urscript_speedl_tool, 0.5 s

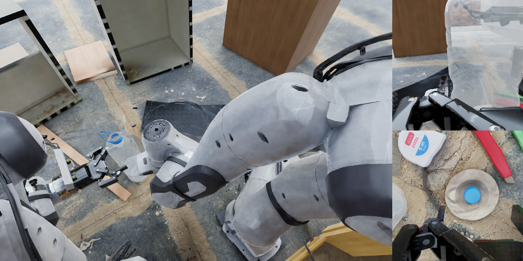R -94 756 272, 1 100 1, 88 0 -48, 81. L -266 673 327, 84 -1 54, 54 1 -84, 88. Camera 858, 0 84 55, 100 0 0

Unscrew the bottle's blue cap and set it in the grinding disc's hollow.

speedl(in_tool([0.026, -0.001, -0.147, -0.01, -0.01, 0.00]), a=5) # right
rq_move(1) # right
speedl(in_tool([-0.065, 0.001, -0.113, 0.00, 0.00, 0.00]), a=5) # left
rq_move(0) # left
